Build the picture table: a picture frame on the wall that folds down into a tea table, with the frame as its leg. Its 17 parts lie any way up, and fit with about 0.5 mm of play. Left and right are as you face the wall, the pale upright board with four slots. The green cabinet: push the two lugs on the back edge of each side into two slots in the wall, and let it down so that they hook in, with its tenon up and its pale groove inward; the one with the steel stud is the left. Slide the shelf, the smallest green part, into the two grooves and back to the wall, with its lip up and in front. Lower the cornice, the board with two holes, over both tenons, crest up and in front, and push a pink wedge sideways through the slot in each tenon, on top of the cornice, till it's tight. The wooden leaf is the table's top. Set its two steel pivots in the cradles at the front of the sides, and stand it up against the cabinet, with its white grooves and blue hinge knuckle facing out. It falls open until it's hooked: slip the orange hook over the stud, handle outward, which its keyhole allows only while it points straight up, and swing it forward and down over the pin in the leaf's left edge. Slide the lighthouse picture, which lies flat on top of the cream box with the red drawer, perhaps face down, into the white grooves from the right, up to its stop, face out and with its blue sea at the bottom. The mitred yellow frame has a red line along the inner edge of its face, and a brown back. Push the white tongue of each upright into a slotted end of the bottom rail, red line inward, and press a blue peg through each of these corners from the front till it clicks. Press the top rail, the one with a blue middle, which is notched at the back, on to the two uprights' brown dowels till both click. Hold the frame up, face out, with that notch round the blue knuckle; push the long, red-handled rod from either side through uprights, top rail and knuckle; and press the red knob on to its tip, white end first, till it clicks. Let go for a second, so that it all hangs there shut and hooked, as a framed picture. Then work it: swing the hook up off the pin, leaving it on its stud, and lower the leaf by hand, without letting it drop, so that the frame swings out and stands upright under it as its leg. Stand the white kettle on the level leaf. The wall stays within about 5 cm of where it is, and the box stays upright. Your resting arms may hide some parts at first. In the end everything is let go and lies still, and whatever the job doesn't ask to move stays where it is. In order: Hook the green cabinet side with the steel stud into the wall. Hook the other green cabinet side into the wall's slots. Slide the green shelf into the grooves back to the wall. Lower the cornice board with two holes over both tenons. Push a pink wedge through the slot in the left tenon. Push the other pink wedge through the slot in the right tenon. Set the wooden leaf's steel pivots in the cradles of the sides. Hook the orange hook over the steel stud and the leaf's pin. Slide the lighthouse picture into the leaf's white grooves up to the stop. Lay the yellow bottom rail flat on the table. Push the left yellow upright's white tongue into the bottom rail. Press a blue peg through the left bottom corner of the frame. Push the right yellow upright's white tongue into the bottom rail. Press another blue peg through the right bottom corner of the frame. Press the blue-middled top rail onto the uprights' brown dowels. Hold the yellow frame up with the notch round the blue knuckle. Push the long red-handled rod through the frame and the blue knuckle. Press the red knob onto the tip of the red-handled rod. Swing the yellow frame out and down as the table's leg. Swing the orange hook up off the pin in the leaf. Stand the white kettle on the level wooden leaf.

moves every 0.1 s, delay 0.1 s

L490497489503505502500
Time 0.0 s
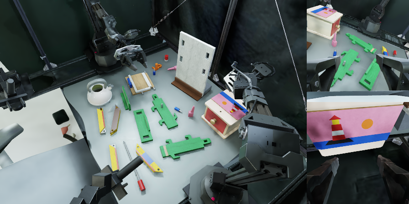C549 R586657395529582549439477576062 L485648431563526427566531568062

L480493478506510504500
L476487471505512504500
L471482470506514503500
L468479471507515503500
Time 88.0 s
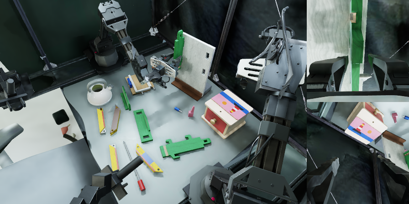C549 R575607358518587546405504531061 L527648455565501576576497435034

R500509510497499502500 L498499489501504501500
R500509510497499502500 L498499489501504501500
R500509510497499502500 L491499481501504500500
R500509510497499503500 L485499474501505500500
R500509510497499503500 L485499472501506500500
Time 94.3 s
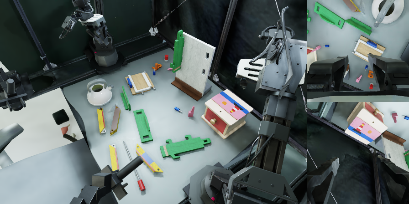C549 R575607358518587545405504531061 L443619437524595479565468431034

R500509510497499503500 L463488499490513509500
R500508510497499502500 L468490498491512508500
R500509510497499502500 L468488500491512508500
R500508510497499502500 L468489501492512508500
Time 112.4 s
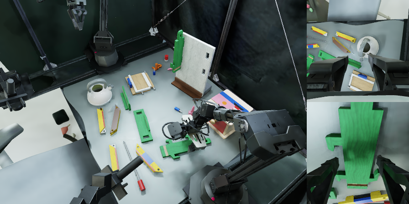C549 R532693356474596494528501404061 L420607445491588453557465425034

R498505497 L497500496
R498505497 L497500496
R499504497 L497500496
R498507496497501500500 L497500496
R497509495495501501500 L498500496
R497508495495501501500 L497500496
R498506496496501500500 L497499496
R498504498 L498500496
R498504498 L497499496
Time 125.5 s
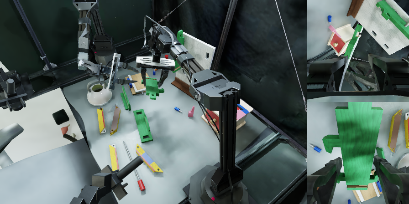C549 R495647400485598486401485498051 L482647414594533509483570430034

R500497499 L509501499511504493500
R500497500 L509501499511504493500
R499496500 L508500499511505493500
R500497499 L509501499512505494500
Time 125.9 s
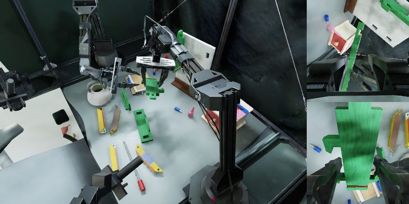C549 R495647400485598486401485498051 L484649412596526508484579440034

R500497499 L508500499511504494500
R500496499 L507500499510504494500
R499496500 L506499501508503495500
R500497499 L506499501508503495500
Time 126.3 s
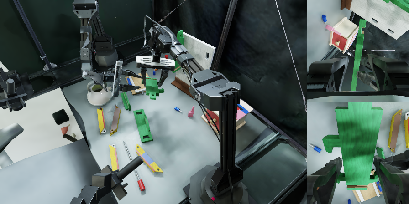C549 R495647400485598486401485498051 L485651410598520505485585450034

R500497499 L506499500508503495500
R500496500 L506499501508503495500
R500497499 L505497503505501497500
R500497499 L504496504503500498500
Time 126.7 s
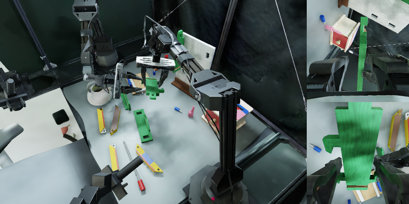C549 R495647400485598486401485498051 L486652408598517503486589456034

R500497499 L503495505
R500496500 L503494505
R500496500 L503493504
R500496500 L503494505
R500496500 L503493505
R500497499 L503494504
R500497499 L503494504
R500496500 L503494504
R500497499 L503494504
R500497499 L503493504
R500497500 L502494504
R500497499 L501495503
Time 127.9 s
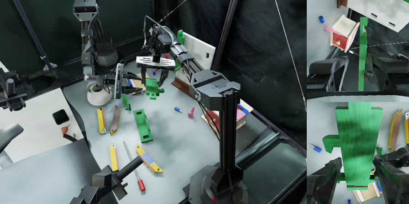C549 R495647400485598486401485498051 L487652409599517504486590458034

R500497499 L500494503
R500497499 L500494503
R500497499 L501494503
R500497499 L500494502
R500497499 L501495503
R500497499 L501495503
R500496499 L501494502
R500497499 L501494503
R500497499 L500494502
R500496500 L501493503
R500497499 L501494503
R500497499 L500494502
R500497500 L501495503
R500497499 L501494503
R500497499 L507490504500500498500
R500497499 L513487505
R500497499 L511488505
R500497500 L505490504
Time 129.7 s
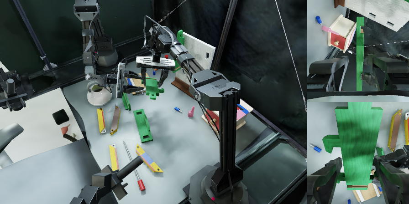C549 R495647400485598486401485498051 L490651410599515504488590459034

R500497500 L500493502
R500497499 L499494502
R500497499 L497496500
R500497499 L496498500
R500497499 L494500499
R500497499 L494500499
R500497499 L494500498
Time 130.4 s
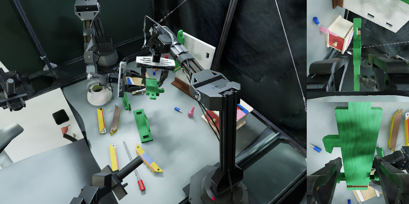C549 R495647400485598486401485498051 L490651410599515504488590459034

R500497499 L495499498
R500497500 L496499499
R500498500 L496498499
L497498499
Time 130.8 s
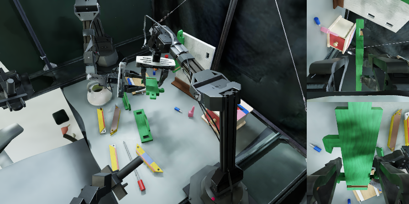C549 R495647400485598487401485498051 L489651410599515504488590459034

L498499499
L498498500
L498499500
L498499500
L498499500
L498499500
L498498499
L498498499
hold
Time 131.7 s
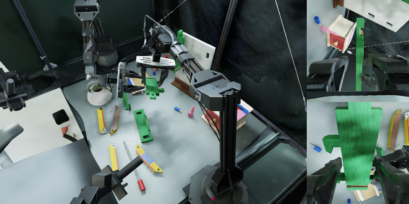C549 R495647400485598487401485498051 L489651410599515504488590458034

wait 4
L505499500
L509499500
L513500501
L515500502500499501500
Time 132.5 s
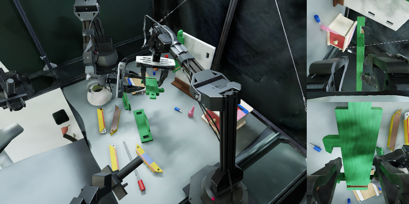C549 R495647400485598487401485498051 L490651409599514503488590459034

L514500502
L512500502
L512499500
L512499500
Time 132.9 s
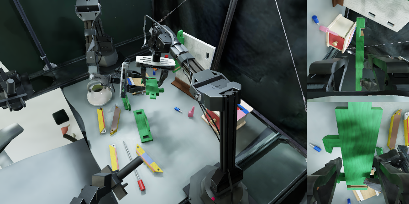C549 R495647400485598487401485498051 L493651409599515503488590458034

L511499500
L508499500
L505499500
L505499500
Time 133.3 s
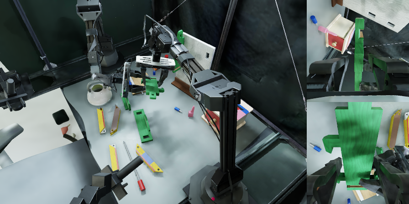C549 R495647400485598487401485498051 L494651410599515503488590458034

L504498500
L504499500
L504499500
L504499500
L504499500
L504499500
L504499499
L504499500
L504499500
L504499500
L504499500
L505499500
L504499500
L503500500
hold
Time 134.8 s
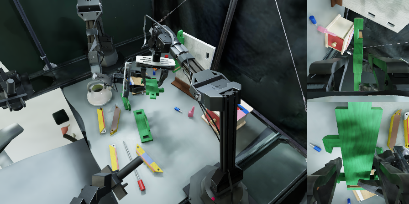C549 R495647400485598487401485498051 L495651410599515504488590458034

hold
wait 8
L500501500501500501466
L500500500501500500466
L500500500500500500480
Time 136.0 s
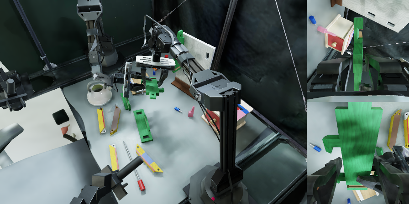C549 R495647400485598487401485498051 L496651410599515504487590459012

L500500500499500500489
L499499500499500500489
L500499500499500500489
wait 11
R500500500500500500514
R500500499500500500512
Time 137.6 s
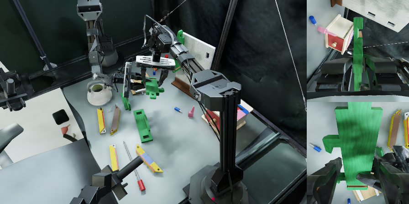C549 R495647400485598487401485498051 L496651409599515503487590459012

R500500499500500500510
hold
hold
hold
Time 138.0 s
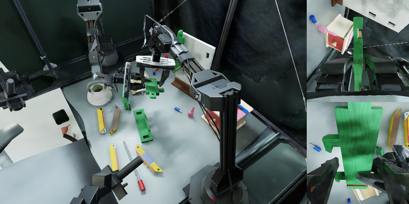C549 R495646400485598487401484498061 L496651409599516503487590458012

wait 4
R500502500
hold
hold
R502494501
R503487502
R503481503
R504479505
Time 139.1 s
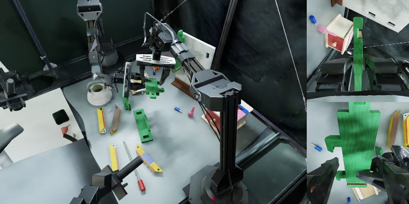C549 R496642400485598487401485497061 L496651409599515503487590459012

R505480506
R505482507
R504492506
R505499506
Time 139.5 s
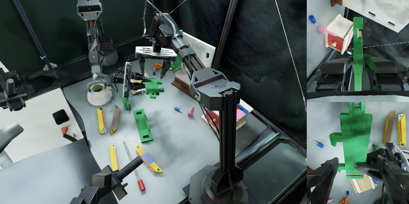C549 R496634400485598488401484496061 L496651409599515503487590458012

R503504505
R502505505
R502504505
R503505505
R503505505
R503505505
R503505505
R503505506
R503505505
R503505506
R503505505
R502505505
R503506505
R503504505
R503505505
R517498506501505499500
R529491507503508500500
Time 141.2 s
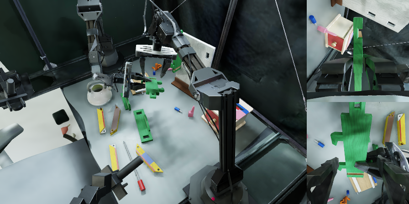C549 R496634400485598488401484496061 L496651409599515503487590458012

R540484507504511500500
R543482504505512500500
R543484501505512499500
R542484500505511499500
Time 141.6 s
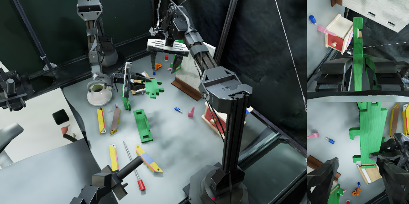C549 R509627402484599497402484507061 L496651409599515503487590458012

R541486498505511499500
R542487496505511499500
R542488494505511499500
R542489492505512499500
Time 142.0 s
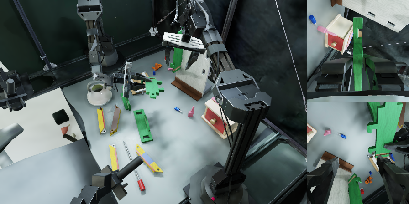C549 R522621400484599506403483517061 L496651409599515503487590458012

R542489491505512499500
R540490491505511498500
R540492488504512498500
R540493486504512498500
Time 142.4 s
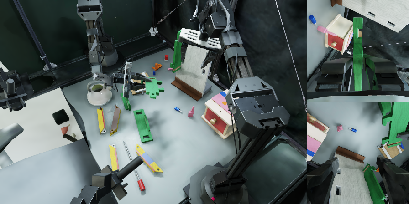C549 R535615396486598516406482528061 L496651409599515503487590458012

R539494485504512498500
R539496483505512498500
R538497481505513498500
R537498481504513497500
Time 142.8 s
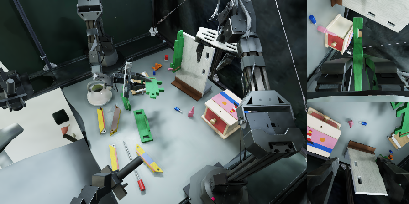C549 R548611388491596526410481539061 L496651409599515503487590458012

R536499479504513497500
R535502478504513497500
R535502477504514497500
R533504476504513497500
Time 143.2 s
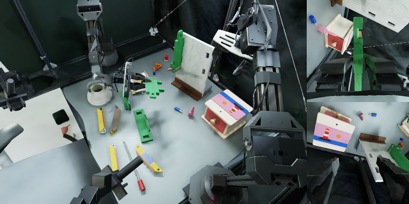C549 R559607379499594535416480550061 L496651409599515503487590458012

R531506474503514497500
R528506476503513497500
R521508484501509498500
R518509488500508498500
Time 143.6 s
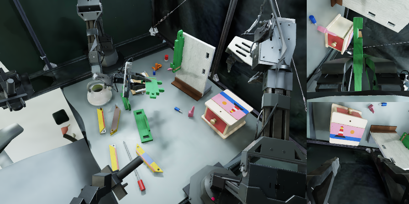C549 R567606369507590542422478559061 L496651409599515503487590458012

R516511490499507499500
R515511491499507499500
R514510493499506499500
R512511496498505499500
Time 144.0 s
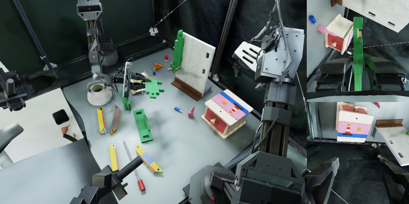C549 R570606364512589545426477564061 L496651409599515503487590459012

R511511497497505499500
R511510498497504499500
R510510498497504500500
R511510499498504500500
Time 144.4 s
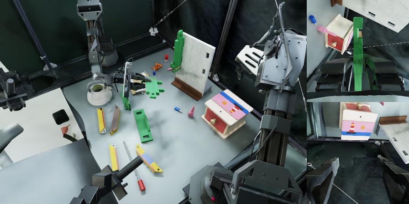C549 R572606361515587546428478566061 L496651409599515503487590459012

R510511500497504500500
R509510503497503501500
R506510505496502501500
R507510505496502501500
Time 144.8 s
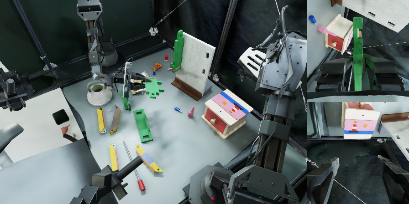C549 R573606360517587547430477567061 L496651409599515503487590459012

R505510505496501501500
R505510506496501501500
R505510506496501501500
R506510507496501501500
R506510507496501501500
R505510506496501501500
R505510506495501501500
R505510506495501501500
R505510506496501501500
R505510507496501502500
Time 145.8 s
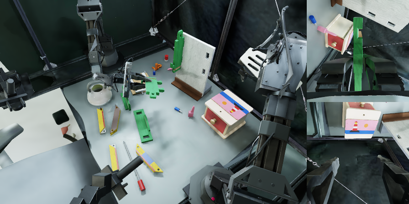C549 R573607360517587547430478568061 L496651409599515503487590459012

R505510507496501501500
R505509507496501501500
R505510506495501501500
R504510507496501502500 L510497496494495498490
R505510507496501502500 L521493491488490496490
R505510507496501501500 L530492489483487495490
R506510507496501501500 L532494490482486494490
R505509506496501501500 L532495492482486493490
